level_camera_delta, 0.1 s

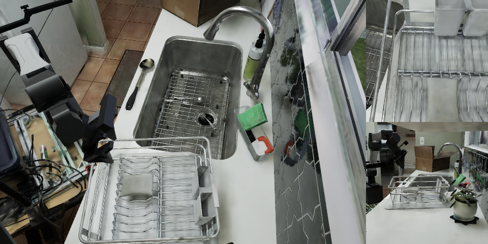R -205 630 361, 64 77 2, 5 -1 -100, 74. Camera 1093, 0 81 59, 100 0 0

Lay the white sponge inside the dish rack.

R497505501503501502499
